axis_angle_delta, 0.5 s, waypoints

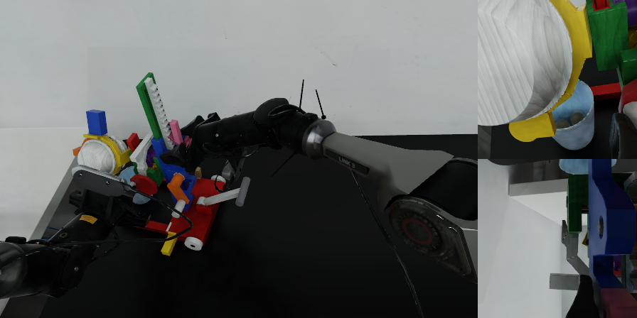R 435 167 229, 24 88 -42, -96 27 1, 56. L 381 267 163, 89 -11 -44, -24 -94 -25, 12. Camera 20 25 635, 68 3 -73, -1 -100 -4

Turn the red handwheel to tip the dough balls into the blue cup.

right position: -0.3 0.0 -2.4; rotation: -0.77 0.63 0.13 2.6; gripper: 1.5
left position: -0.7 -0.5 -3.2; rotation: 0.30 0.90 -0.31 3.6; gripper: 0.5
